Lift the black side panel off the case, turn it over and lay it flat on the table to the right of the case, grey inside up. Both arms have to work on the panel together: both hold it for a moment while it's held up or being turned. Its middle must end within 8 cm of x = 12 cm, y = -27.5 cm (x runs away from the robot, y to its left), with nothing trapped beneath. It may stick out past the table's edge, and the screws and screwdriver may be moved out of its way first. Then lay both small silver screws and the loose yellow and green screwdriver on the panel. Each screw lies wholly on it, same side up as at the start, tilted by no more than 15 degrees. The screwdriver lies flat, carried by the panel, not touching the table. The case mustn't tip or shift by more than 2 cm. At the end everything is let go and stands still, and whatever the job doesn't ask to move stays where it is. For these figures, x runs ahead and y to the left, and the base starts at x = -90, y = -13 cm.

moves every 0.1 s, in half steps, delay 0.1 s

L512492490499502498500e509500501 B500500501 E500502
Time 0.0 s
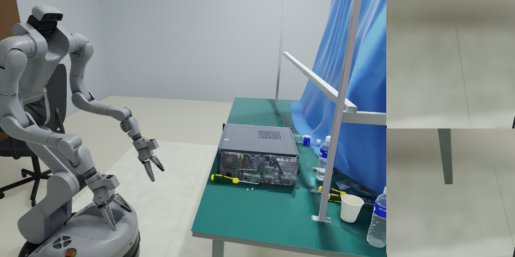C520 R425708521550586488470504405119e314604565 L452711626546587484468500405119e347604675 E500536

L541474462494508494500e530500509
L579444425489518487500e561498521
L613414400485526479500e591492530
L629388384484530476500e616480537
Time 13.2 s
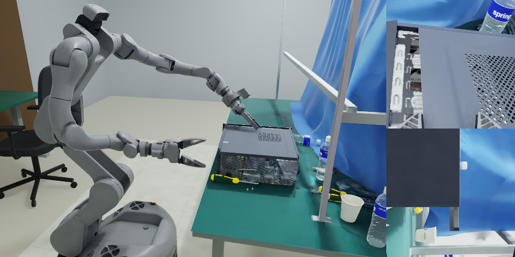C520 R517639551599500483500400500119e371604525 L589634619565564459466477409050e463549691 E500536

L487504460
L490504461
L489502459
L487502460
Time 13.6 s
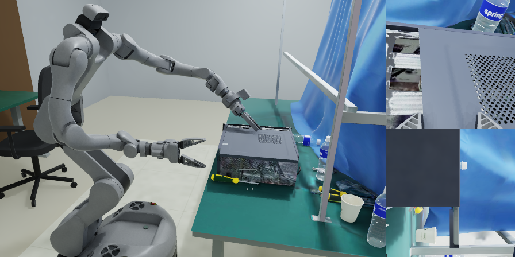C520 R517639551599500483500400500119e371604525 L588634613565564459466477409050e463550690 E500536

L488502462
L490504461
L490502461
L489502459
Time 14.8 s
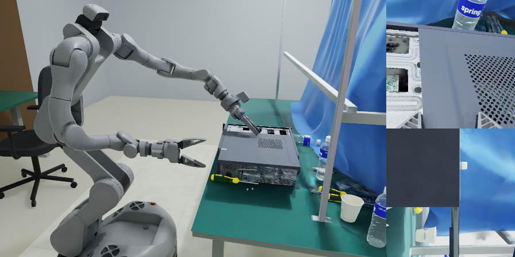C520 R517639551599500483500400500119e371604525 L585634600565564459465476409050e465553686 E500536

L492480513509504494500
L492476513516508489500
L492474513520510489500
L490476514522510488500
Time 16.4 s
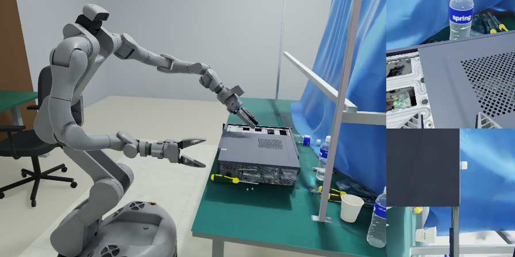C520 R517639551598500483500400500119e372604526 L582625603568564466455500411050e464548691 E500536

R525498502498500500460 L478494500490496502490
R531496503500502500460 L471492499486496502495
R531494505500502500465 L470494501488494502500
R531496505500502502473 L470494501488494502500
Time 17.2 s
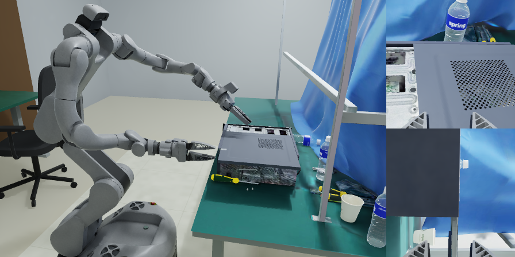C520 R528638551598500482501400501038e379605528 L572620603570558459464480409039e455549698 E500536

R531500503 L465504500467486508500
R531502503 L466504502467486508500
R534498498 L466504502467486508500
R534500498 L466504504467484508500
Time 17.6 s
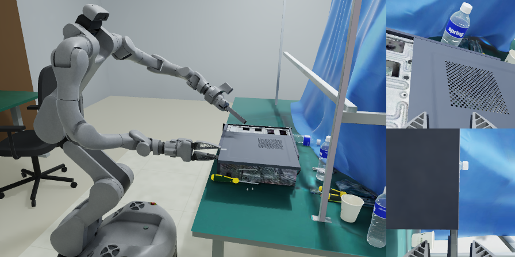C520 R533638552598500481500400501038e383606531 L566619602572551453474457414039e448551703 E500536

R534498498 L466506502467484508500
R534500498 L465506500467486508500
R534500496 L466506502467486508500
R534498496 L468506503467486508500
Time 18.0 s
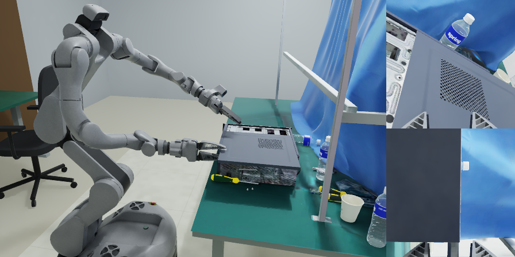C520 R539638551598500481500400501038e387606532 L560618602575543449484437424039e441553705 E500536

R534498496 L468506501467486508500
R530500497 L468506501467484508500e462532504
R528500497 L468506501467484508500e460536503
R518500499500502500480 L461514496465486510500
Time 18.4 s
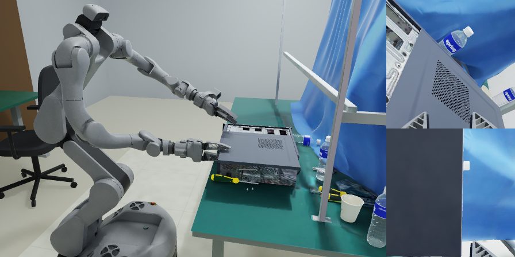C520 R545638550598500481501400501038e391605533 L555618602579534448494421439039e435557706 E500536

R512500500500502500480 L463512498465486510500
R506500499502500500491 L467506499467484508500
R504502497 L467508499467484508500
R502502498500500502491 L467506499465484508500
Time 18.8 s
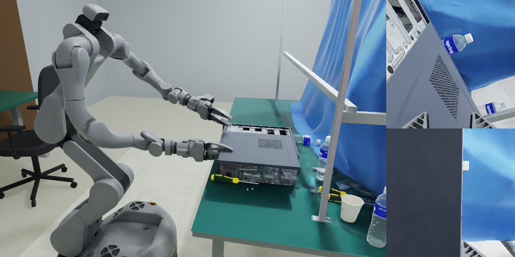C520 R546637550598500481500400501018e393605534 L548618602582525449503409459039e429564706 E500536

R502502498500500502491 L469508499465484508500
R502504498 L469508497467486508500
R500504498 L471508497467486508500
R500496500501500504500 L473510496467484508500
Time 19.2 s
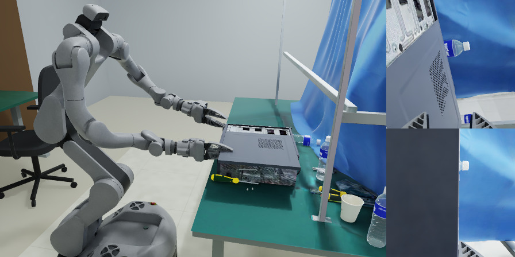C520 R546637550598500481500400501013e393605533 L542619601586518452510402482039e422572703 E500536

R500488500501500506506 L473512496467484508500
R500480498501500506500 L478516489481490505500
R500472498501500504500 L486522486494496503500
R502468500501500504500 L497512492
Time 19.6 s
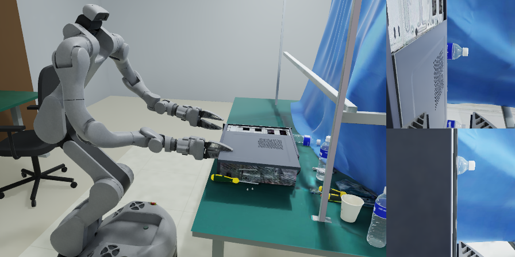C520 R546636550598506481506400499013e393605530 L538622598588514455514401497039e417578700 E500536

R502466500501500504500 L504504497
R504462499501500506500 L504500501
R504458499501500506500 L503500504
R504466499 L503500504
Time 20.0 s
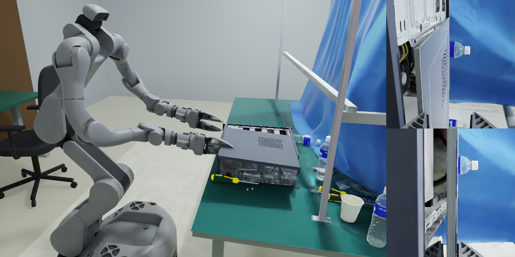C520 R546632550597513481513401498013e394605526 L538622597588514455514401497039e417580699 E500536

R504470499500500500500e500500500 L503500504
R504470499498500502500e500500502
R502474502501500504500
R502480502
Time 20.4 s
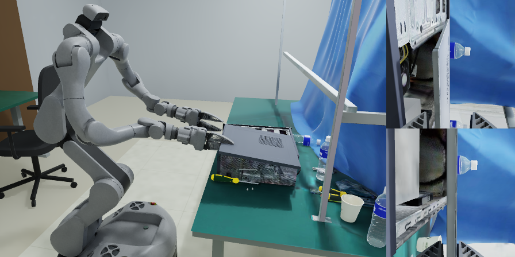C520 R546628550597516481516401498013e394605525 L538623598589514456514401497039e417580699 E500536

R502482498 L508500497
R502486500e490502514 L513502494
R502488502e489504518 L520504488
R499496504 L524506486
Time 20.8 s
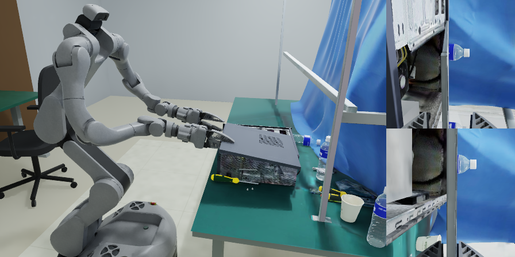C520 R547626549597516481516401498013e394605525 L540623597589514456514401497039e419581698 E500536

R499496504 L526504484
R500494502 L526502484 B502502495
R500494502 L522502484 B502502495
R500496502e490502516 L520502487
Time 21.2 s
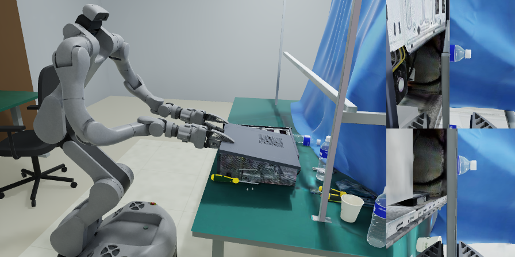C520 R547627550597516481516401498013e393605526 L545624595589514457514401497039e421583695 E500536

Re488502516 L518504487
R499504504 L511502490
L509502490500502500479
L509504490500502500479
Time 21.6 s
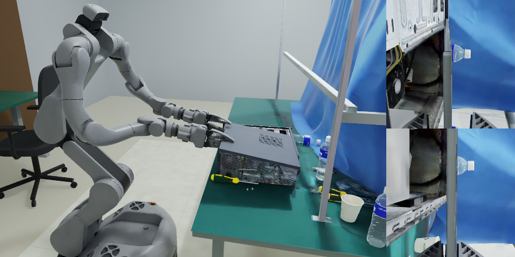C520 R547626550597515481515401498013e392605527 L548624594589514456514401497028e423584693 E500536

L511504490500500502491
L511502490
L507500495
L508502497
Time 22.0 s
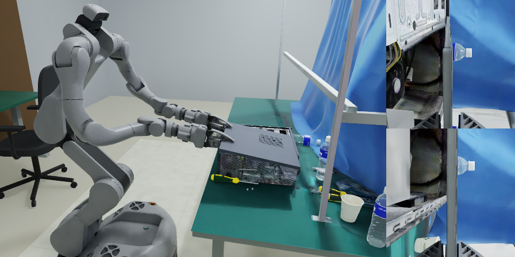C520 R547626550597515481515401498013e392605528 L550624592589514456514401497017e425585692 E500536

Re494502511 L507504495
Re492502511 L507504493
L505502493
L503502493
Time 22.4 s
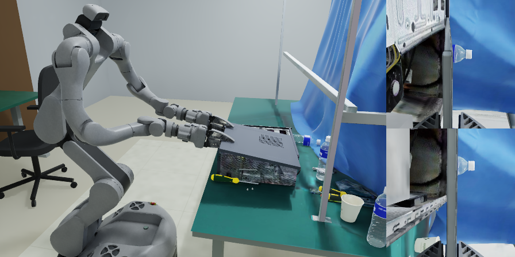C520 R547626550597515481515401498013e391605529 L552625592589514457514401497017e426585691 E500536

L501502494
L499502494500502500491
L497502496500502500491
L497500496500502500495
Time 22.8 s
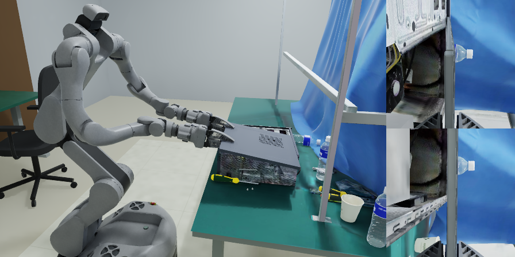C520 R547626550597515481515401498013e391605529 L552625592589514457514401497011e426585691 E500536

hold
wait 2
R498496500499500492500 L496496499497500492500
R494492501498500486500 L494492499495500485500
R488498504497500484500 L492496501497500482500
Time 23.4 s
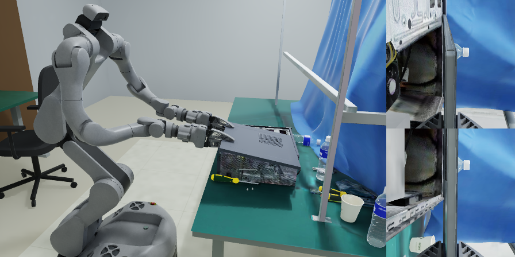C520 R547625550598510481510401499013e390606530 L551624591589509456510400498011e425586690 E500536

R488496504497500482500 L492492503497500482500
R491496506497500482500 L492492503497500482500
R490494504497500482500 L492492503497500482500
R492498503498500490500 L496494501498498488500
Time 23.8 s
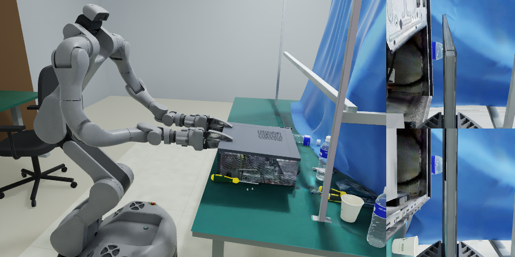C520 R545623550598497481497400501013e388606533 L550623592589497455497400500011e424588688 E500536

R496502501
L500496500
L500494502
L500494502
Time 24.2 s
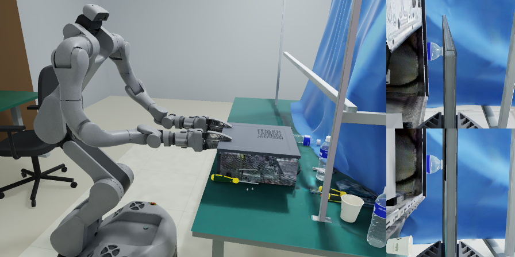C520 R544623550598496481496400502013e387606535 L549623592590496456496400501011e424589687 E500536

L500494500
hold
hold
hold
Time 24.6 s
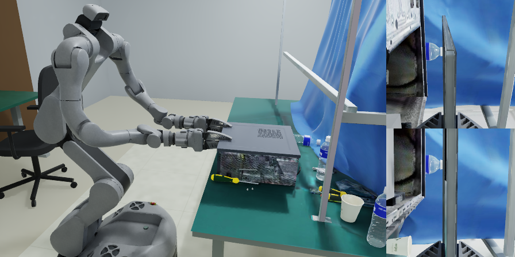C520 R544623550598495481496400502013e387606535 L549623592590496456495400501011e424589687 E500536

R499506496510500498500 L499488494510500498500
R498512490522500496500 L498480486520500497500
R496516487526500496500 L497474482526502496500
R497508492516500497500 L500482488515502495500
R497510492514500498500 L500484488515500495500
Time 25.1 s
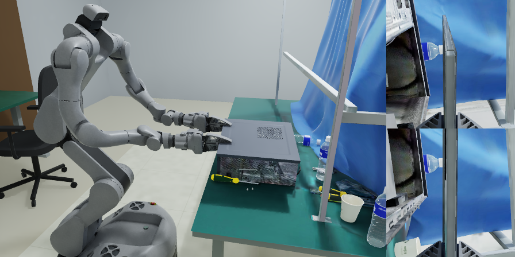C520 R544625548598496480493401488013e385606536 L549620589589499455493401487011e425588688 E500536

R498516490522500496500 L499482482522500496500
R498518488526500496500 L498478478524500496500
R499512496516500497500 L500484488514500498500
R497512496514500498500 L500488486514500498500
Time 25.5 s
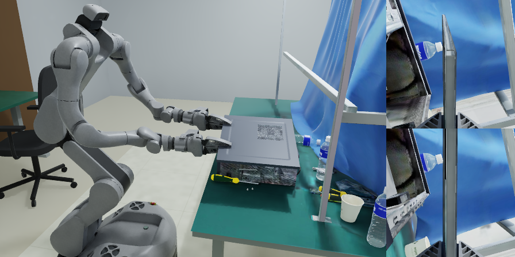C520 R544628546598496479491404475013e384606537 L548617586590503456491404474011e428587688 E500536

R499518492520498497500 L498486478521500494500
R498522488523498494500 L498484474523500494500
R499512494515500495500 L499488484516500497500
R497514496514500498490 L499490482514500498500
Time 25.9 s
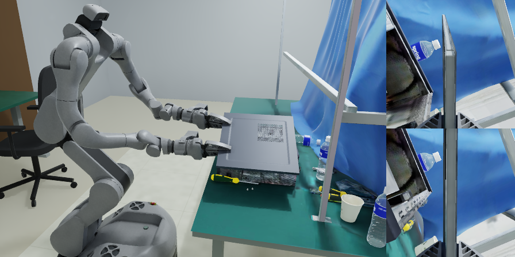C520 R543632544598496479489408463013e383606538 L547615582590506457488408462011e430587687 E500536

R499518492520500497490 L498488476520500497500
R498522490522500496490 L497488472522500496500
R499514494516500497490 L498488478515502495500
R499516494516500497490 L498492478516502497500
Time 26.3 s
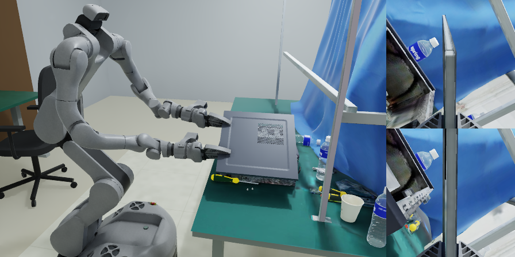C520 R543635542598497478486414450012e383605539 L546613577590510458486415450011e434587685 E500536

R499520492520500497490 L497492472520500497500
R498522490520500497490 L497492468520500497500
R499516492518500497490 L497492472516500497500
R499516494518498497490 L498492474518500497500
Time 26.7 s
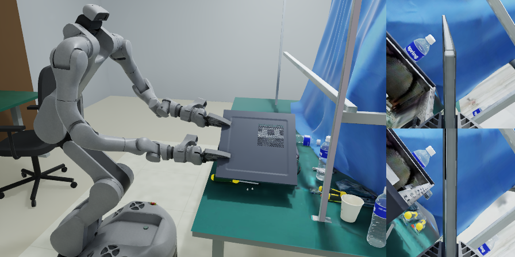C520 R542639540597498478484422439012e383605539 L546613572590514459484423438011e437587682 E500536

R499518494518498497490 L495492472518500497500
R501520492518498497490 L497494470520500497500
R501518492518500497490 L497494470518500497500
R501516494518500497490 L497492468517500495500
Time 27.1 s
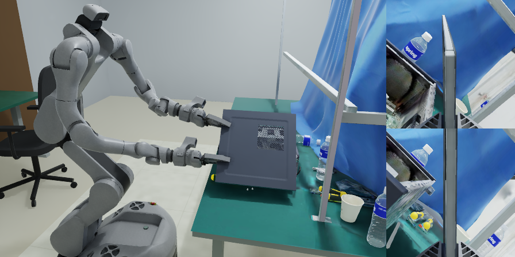C520 R542643539598499478483432429012e384605539 L544612567590518461483432428011e440588678 E500536

R501516494518498497490 L497494470517498495500
R503516493518498497490 L497494470518498497500
R503516495518498497490 L499494470518498497500
R506508497510500498490 L501492480512500498500e494514479
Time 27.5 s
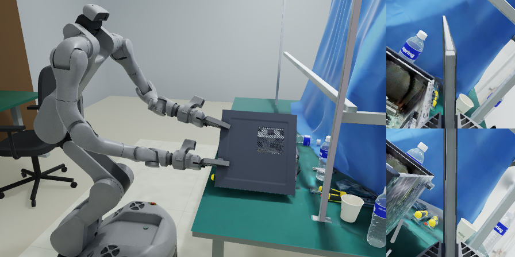C520 R541647537598500478482442420012e384605540 L543612561591520465482443420011e442590673 E500536

R506508499510498498490 L501494480512500496500e488518478
R504512497516498497490 L494498475513498496500
R501516496518498497490 L493500471516498497500
R503514495518498497490 L495496470518498497500
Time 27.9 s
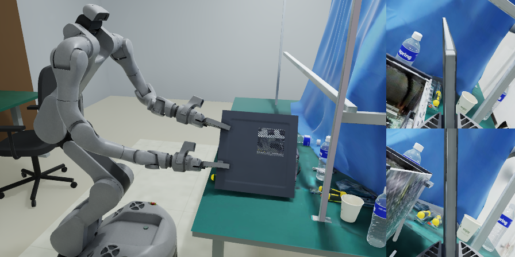C520 R541649536598500479481451415012e386605540 L542612556592522467481451415011e442592667 E500536

R506508497512498498490 L499496480512500498500e485518470
R506508497510498498490 L499496480512500498500e474524468
R504512499514498498490 L492502477516498497500
R504516497518498499490 L491502471518498499500
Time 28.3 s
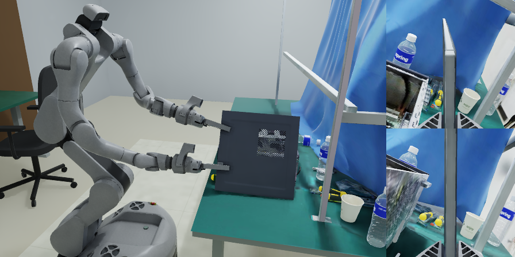C520 R541650535598499479481459411012e387605540 L542611552592523469480460411011e441595662 E500536

R504518499518498499490 L495502470518498499500e488516451
R505514503510498500490 L499500482512498498500e473520460
R502510500508498501490 L495504483508498501540
R500510498510498500490 L494502477510498500540
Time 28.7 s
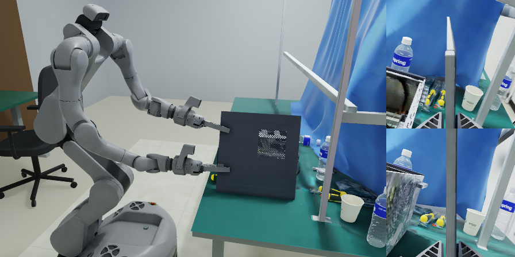C520 R542651534598499479480469407012e389605541 L541611547593524472480470407018e439597654 E500536

R499508496510498500490 L496500478512498500534e483512460
R499508496508498501490 L488500490510498500514e465518469
R497510496506498501490 L470508493507498503507
R497510496506500501490 L467506495507500503500
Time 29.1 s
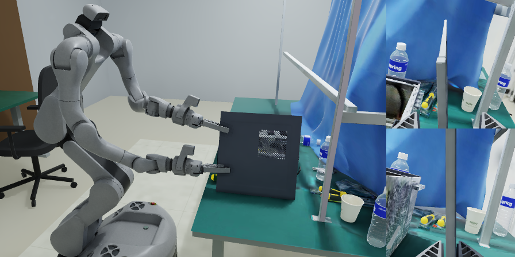C520 R541650533598499480480476405012e389605541 L539608543594524474479476405058e435599647 E500536

R497510496 L471502499506498501500e461514484
R497510496504500501490 L482504503e452516482
R497510496 L475514496505500505500
R497510496504498501490 L471508497507500503500
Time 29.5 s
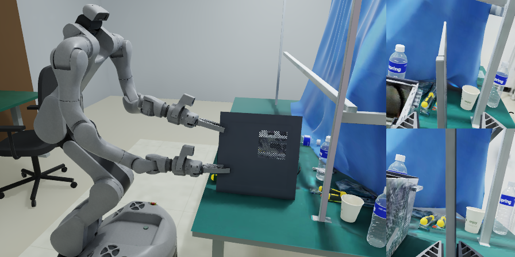C520 R541650532598499479480479404012e389605541 L534607541593524474479479404058e428602644 E500536

R497510496506498501490 L471502499506498501500e458512479
R497510496507500503490 L471502499506498501500e447512474
R497510496507500503490 L467510495507498503500
R496512489514498500490 L475508510
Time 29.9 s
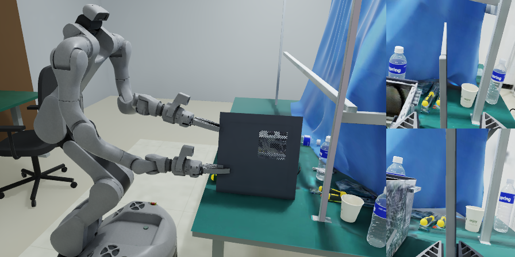C520 R541650531598499479480483404012e388605541 L529605540594524475479484404058e421604641 E500536

R495510481522498498490 L482506525e454508504
R495512481524498498490 L485506533e442510506
R494512479526500498490 L481514530
R494512479526500496490 L483512529
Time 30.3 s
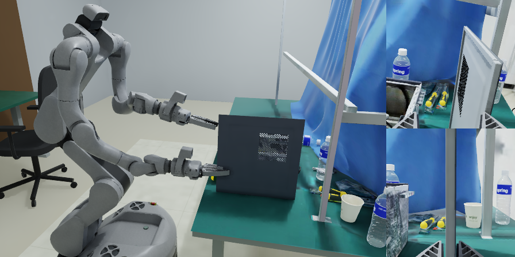C520 R540650527598499480480501402012e388605541 L525604544594524476479484404058e414605641 E500536

R493514481524498496490 L487510533e453504510
R494514479528498497490 L490510524e447504499
R494516475534498496490 L488516514
R493514485524498498490 L493514509
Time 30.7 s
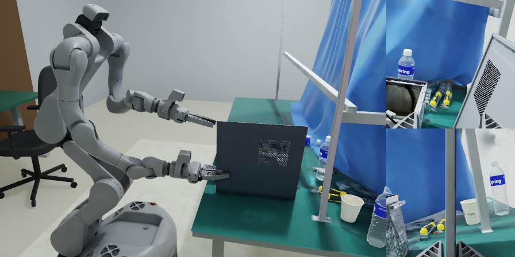C520 R539650522598499480481523405012e388605541 L524603548594524476479484404058e407605642 E500536

R496512487522498498490 L497510507e472500491
R495514481532496499490 L499510504e467500485
R496512489522496498490 L496514503
R498508490522496498490 L497514505
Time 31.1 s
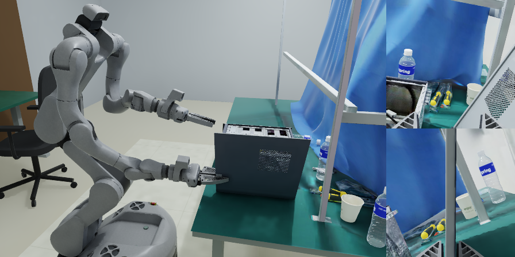C520 R538652518598500480482539410012e387605541 L524603548594524476479484404058e403605641 E500536

R499508482534498496490 L499512504
R498508478540498497490 L498510502e480498489
R499504482538496498490e484502489 L498506502e478498488
R499504484538498498490 L498504500
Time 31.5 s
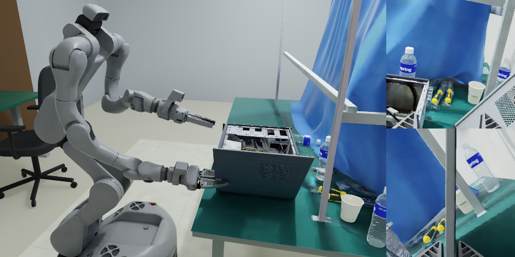C520 R538653513598502481483560422012e385605540 L523604548594525476479485403058e402605640 E500536

R502504486538498498490
R502504487540500497490
R500504488540500495490
R500506490540500495490
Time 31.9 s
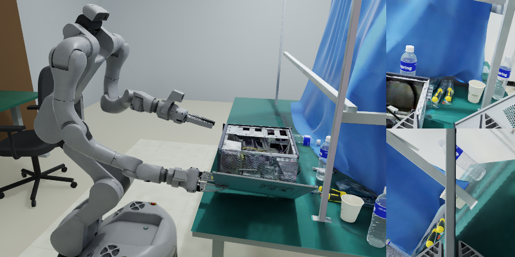C520 R537656507598507481483582445012e382605539 L523604549594525476480484403058e401605639 E500536

R501506492538502496490
R501506496538502496490 Le489498494
R501508496540502495490 Le489498494
R502510498539504493490
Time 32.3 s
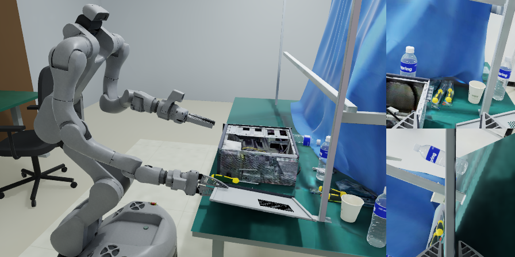C520 R537659505597511480484594471012e382605540 L523604549594525476480485403058e400605639 E500536

R500512500537504494490
R500516502537504492490
R500518502537504492490
R505506505523502494490
